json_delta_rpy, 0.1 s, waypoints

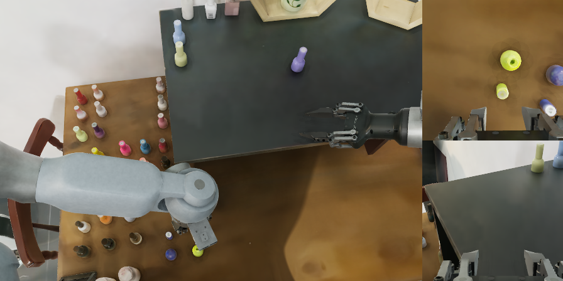R 421 -272 353, 39 79 -47, 89 -45 0, 49. L 285 2 113, 0 0 -100, -31 95 0, 39. Camera 114 -19 995, 42 -6 -91, -14 -99 0

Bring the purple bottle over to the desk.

{"right": {"position": {"x": 46.8, "y": -26.7, "z": 0.0}, "rotation": {"roll": -0.1, "pitch": 0.2, "yaw": -3.2}, "grip": 0.49}, "left": {"position": {"x": 0.3, "y": 0.5, "z": -0.3}, "rotation": {"roll": -0.3, "pitch": 0.2, "yaw": -0.5}, "grip": 0.39}}
